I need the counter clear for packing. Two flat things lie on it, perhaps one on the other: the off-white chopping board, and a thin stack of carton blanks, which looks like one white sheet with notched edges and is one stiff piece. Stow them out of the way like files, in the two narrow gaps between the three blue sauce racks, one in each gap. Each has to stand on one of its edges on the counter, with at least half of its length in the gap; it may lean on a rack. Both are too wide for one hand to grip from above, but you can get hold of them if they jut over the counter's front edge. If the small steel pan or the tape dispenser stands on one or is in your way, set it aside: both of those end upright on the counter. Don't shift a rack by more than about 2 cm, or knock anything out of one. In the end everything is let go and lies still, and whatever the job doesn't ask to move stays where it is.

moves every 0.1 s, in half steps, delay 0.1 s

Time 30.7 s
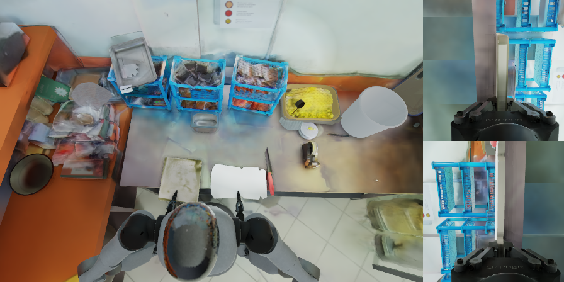C570 R547819284497500600500600500009e606753185 L454819284524500597499400500012e380750188

R502434508504500500492 L496454504
R498394538516492493492e521458489 L489422519508502507490
R494374568527482486492e526462498 L486396537515506515490e471442492
R512368595533484480492 L474388560520508527490e464432498
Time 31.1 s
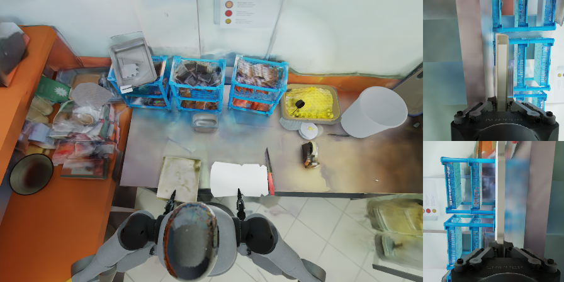C570 R546807288492496600504600504009e610748185 L452811285526501597505400500012e375744190

R523374607534486474492 L460392573520506535490
R529378614532492468492e528486530 L455400589521504543490
R533384614530496464492e515492517 L461404591519504543490e460438534
R537394614526506462492 L464412594517500545490e473448520
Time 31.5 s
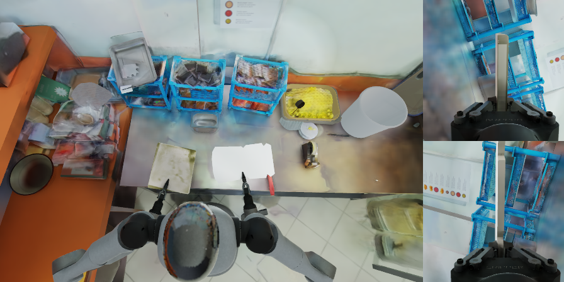C570 R551785309482480596523594524009e617744192 L444795299530500595532406490012e365731196

R535400616521510457492 L462418598517496547490
R519404615517514455492e508520536 L474424602515496547490
R507412610513518451492e491538525 L484430601513498547490e489492521
R488428599507520453492 L496440598513498549490e495514516
